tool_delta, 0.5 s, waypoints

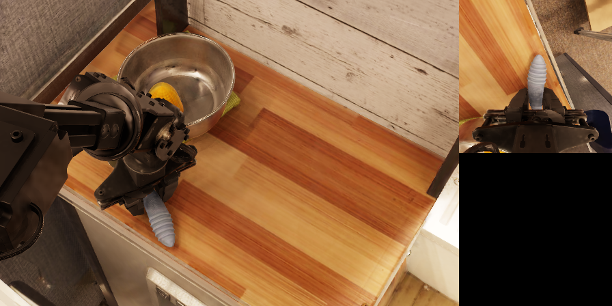R -79 592 307, -10 99 12, -86 -3 -50, 18. Camera 611, 0 86 51, 100 0 0

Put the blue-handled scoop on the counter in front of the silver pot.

R500500502501500501482
